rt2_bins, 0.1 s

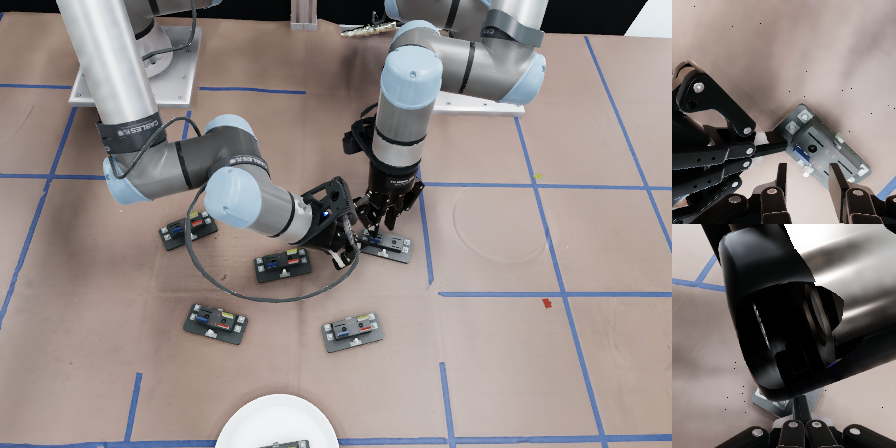R 464 110 20, -15 67 -73, 98 21 0, 0. L 452 143 65, 18 -1 -98, -48 87 -10, 32. Camera 871 14 798, -50 6 -86, 2 100 6

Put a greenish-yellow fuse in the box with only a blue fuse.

0 128 128 128 128 128 128 254 128 128 129 126 129 141 163
